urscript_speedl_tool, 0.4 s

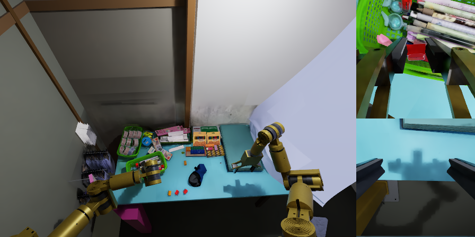R 371 1066 496, -2 100 3, 100 1 7, 91. L -229 1145 535, -24 91 32, 82 1 58, 27. Camera 1217, -1 76 65, 100 1 0

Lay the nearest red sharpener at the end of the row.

speedl(in_tool([0.000, 0.000, 0.000, 0.00, 0.00, 0.00]), a=5) # right
rq_move(0) # right
speedl(in_tool([-0.001, -0.002, 0.001, 0.00, -0.01, 0.01]), a=5) # left
rq_move(189) # left
